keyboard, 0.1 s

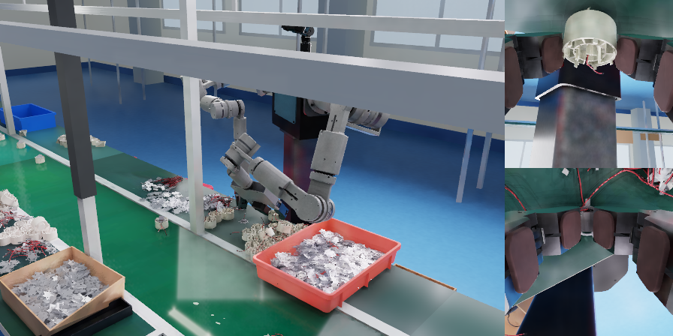R -49 880 1913, 1 100 1, -22 -1 98, 20. L 96 861 1800, 41 70 58, -82 0 57, 49. Camera 889, 0 34 94, 100 0 0

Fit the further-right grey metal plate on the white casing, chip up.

R> a1 r2 L> x1
